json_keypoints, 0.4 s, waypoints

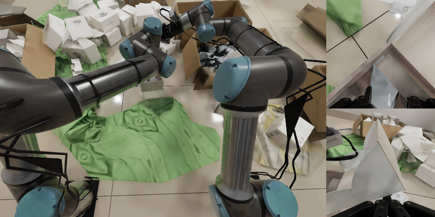R 784 19 223, 2 84 -55, 98 10 17, 0. L 623 57 115, 7 11 -99, 81 -59 -1, 52. Camera 69 1 751, 46 -2 -89, -3 -100 1
{"right": {"points": [781.8, -81.3, 288.6, 773.8, 18.0, 220.9, 793.5, 19.9, 224.4]}, "left": {"points": [614.3, 43.7, 234.3, 652.1, 36.1, 115.0, 593.6, 78.8, 115.8]}}

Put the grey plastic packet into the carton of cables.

{"right": {"points": [781.9, -81.3, 288.5, 773.8, 18.0, 220.8, 793.4, 19.9, 224.3]}, "left": {"points": [614.3, 44.2, 225.9, 652.2, 39.2, 106.5, 593.2, 81.5, 108.0]}}
